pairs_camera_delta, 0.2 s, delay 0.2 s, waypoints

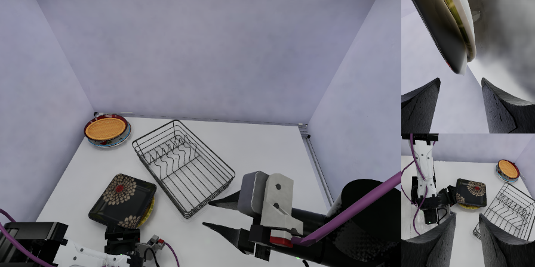R 18 130 335, -94 -13 33, 27 -84 47, 30. L -293 326 699, -27 -35 90, -13 94 32, 55. Camera 800, 1 -68 -74

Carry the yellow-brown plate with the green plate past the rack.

R: position x=-4 y=-3 z=-2 rotation rx=+0.2 ry=-0.8 rz=-0.2 grip=+1 | L: position x=-1 y=-10 z=+40 rotation rx=+1.3 ry=+1.9 rz=+1.8 grip=+1
